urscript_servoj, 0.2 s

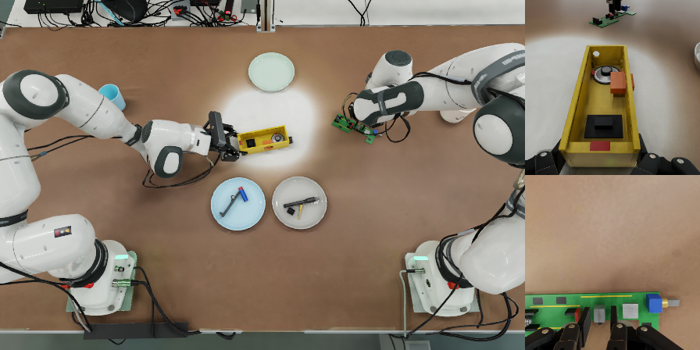R joints 30 24 -9 -130 9 153 47, 495 -338 27, -1 0 -100, -52 -85 0, 26. L joints 16 63 -41 -135 35 209 45, 420 96 18, 16 -79 -59, -98 -19 -1, 71. Camera -91 17 1055, 35 1 -94, 0 -100 -1
servoj([0.5156, 0.4121, -0.1531, -2.2682, 0.1512, 2.6676, 0.8151]) # right
rq_move(181) # right
servoj([0.2866, 1.1034, -0.7190, -2.3503, 0.6153, 3.6426, 0.7787]) # left
rq_move(50) # left

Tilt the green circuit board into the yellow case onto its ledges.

servoj([0.5122, 0.4192, -0.1485, -2.2690, 0.1545, 2.6817, 0.8081]) # right
rq_move(182) # right
servoj([0.2739, 1.1131, -0.7066, -2.3337, 0.6026, 3.6396, 0.7790]) # left
rq_move(166) # left
